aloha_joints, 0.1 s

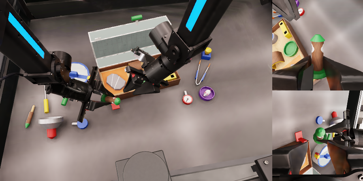R joints 19 140 59 10 -42 28, 316 -16 182, -1 70 -71, 3 71 70, 38. L joints -12 152 73 -6 46 -64, 333 53 126, -10 -72 -69, -81 47 -36, 20. Camera 32 38 713, 47 -11 -88, -24 -97 0
[-0.205, 2.650, 1.270, -0.109, 0.795, -1.114, 0.24, 0.328, 2.436, 1.021, 0.172, -0.740, 0.486, 0.45]

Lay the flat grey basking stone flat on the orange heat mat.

[-0.214, 2.673, 1.295, -0.116, 0.840, -1.093, 0.00, 0.344, 2.457, 1.035, 0.196, -0.741, 0.508, 0.44]
